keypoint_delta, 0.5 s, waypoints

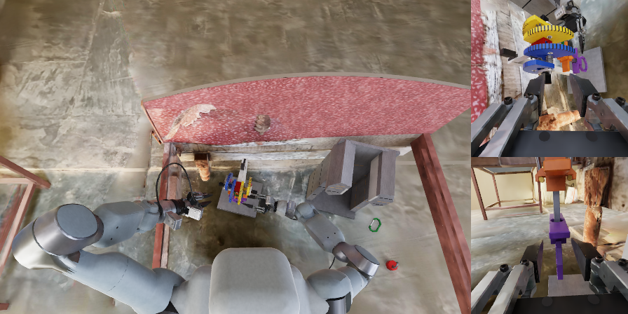R 46 1327 355, -97 8 23, 23 1 97, 37. L -102 1084 297, 66 65 38, -22 66 -72, 30. Camera 1549, 0 91 40, 100 0 0

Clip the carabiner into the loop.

R678491460540619479519589488 L500500500499503497501497503
